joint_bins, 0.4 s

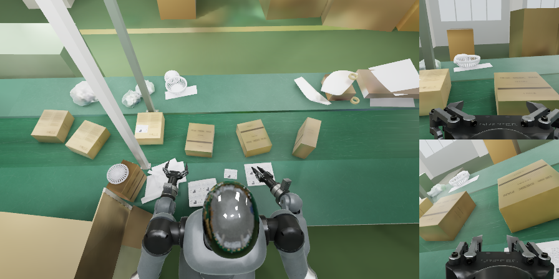R joints -104 71 47 123 40 -33 -22, 390 -232 120, 81 42 -40, 23 -87 -45, 40. L joints 108 -72 -34 -129 -15 15 -2, 427 223 161, 96 -14 -26, -15 -99 -3, 102. Camera -96 50 1336, 49 -1 -87, -3 -100 0

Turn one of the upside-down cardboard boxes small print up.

150 128 100 108 158 135 145 66 128 128 128 128 128 128 128 255
